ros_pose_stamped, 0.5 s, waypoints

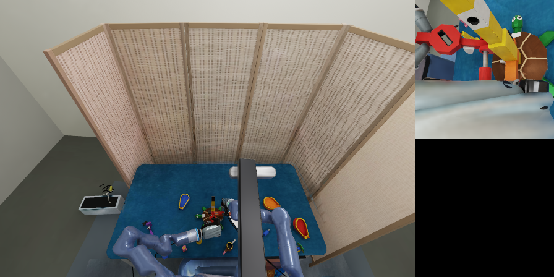R 414 2 138, -49 47 -73, 86 11 -50, 15, tips -32 87 128, -30 126 130, -28 83 92, -42 84 79, -72 97 93. L 329 62 185, 72 -2 -70, -3 -100 -1, 13, tips 15 86 121, 13 123 123, 15 85 84, 29 85 71, 58 99 87. Camera -56 73 1302, 70 4 -72, 5 -100 0
right_pose: {position: {x: 0.4138, y: 0.0017, z: 0.1381}, orientation: {x: -0.666, y: -0.650, z: 0.012, w: 0.366}}
right_gripper: {position: 0.0154}
right_thumb: {thumb_x: -0.0320, thumb_y: 0.0875, thumb_z: 0.1275}
right_index: {index_x: -0.0300, index_y: 0.1262, index_z: 0.1296}
right_middle: {middle_x: -0.0278, middle_y: 0.0834, middle_z: 0.0920}
right_ring: {ring_x: -0.0419, ring_y: 0.0841, ring_z: 0.0786}
right_little: {little_x: -0.0716, little_y: 0.0975, little_z: 0.0926}
left_pose: {position: {x: 0.3293, y: 0.0615, z: 0.1853}, orientation: {x: 0.921, y: -0.016, z: 0.390, w: 0.004}}
left_gripper: {position: 0.0130}
left_thumb: {thumb_x: 0.0153, thumb_y: 0.0863, thumb_z: 0.1207}
left_index: {index_x: 0.0129, index_y: 0.1227, index_z: 0.1228}
left_middle: {middle_x: 0.0149, middle_y: 0.0848, middle_z: 0.0843}
left_ring: {ring_x: 0.0292, ring_y: 0.0850, ring_z: 0.0710}
left_little: {little_x: 0.0578, little_y: 0.0988, little_z: 0.0873}

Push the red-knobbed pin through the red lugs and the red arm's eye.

right_pose: {position: {x: 0.4136, y: 0.0044, z: 0.1381}, orientation: {x: -0.666, y: -0.649, z: 0.013, w: 0.366}}
right_gripper: {position: 0.0000}
right_index: {index_x: -0.0299, index_y: 0.1259, index_z: 0.1295}
left_pose: {position: {x: 0.3292, y: 0.0618, z: 0.1834}, orientation: {x: 0.921, y: -0.017, z: 0.389, w: 0.004}}
left_gripper: {position: 0.0000}
left_index: {index_x: 0.0129, index_y: 0.1223, index_z: 0.1227}
